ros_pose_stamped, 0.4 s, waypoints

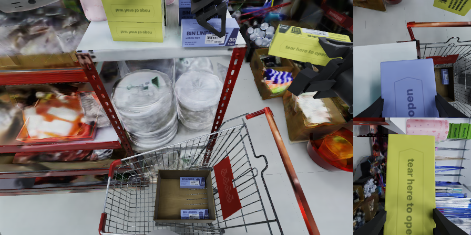R 560 -79 39, 87 49 -1, 1 0 100, 46. L 594 141 37, 18 -51 -84, -94 -33 0, 47. Base. Head 21 53. Camera 134 79 254, 56 22 -80, 36 -93 -1
right_pose: {position: {x: 0.5599, y: -0.0791, z: 0.0393}, orientation: {x: 0.361, y: 0.613, z: 0.609, w: 0.351}}
right_gripper: {position: 0.0464}
left_pose: {position: {x: 0.5939, y: 0.1414, z: 0.0369}, orientation: {x: 0.781, y: -0.556, z: 0.231, w: 0.164}}
left_gripper: {position: 0.0473}
base: {forward: 0.0000, left: 0.0000, turn_left: 0.000}
head: {pan: 0.370, tilt: 0.917}

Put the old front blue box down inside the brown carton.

right_pose: {position: {x: 0.5599, y: -0.0791, z: 0.0392}, orientation: {x: 0.361, y: 0.613, z: 0.609, w: 0.351}}
right_gripper: {position: 0.0285}
left_pose: {position: {x: 0.5739, y: 0.1404, z: 0.0535}, orientation: {x: 0.783, y: -0.560, z: 0.218, w: 0.161}}
left_gripper: {position: 0.0286}
base: {forward: -0.0001, left: 0.0000, turn_left: 0.001}
